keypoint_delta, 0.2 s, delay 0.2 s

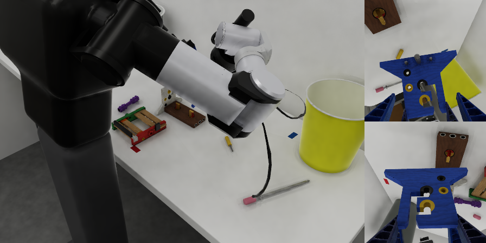R 71 623 1012, -22 80 56, -67 30 -68, 66. L 30 632 1061, 68 70 -24, 66 -43 62, 78. Camera 822, -1 62 78, 100 1 0

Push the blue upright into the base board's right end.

R524562512486555424502508437 L497496501502499503496502497
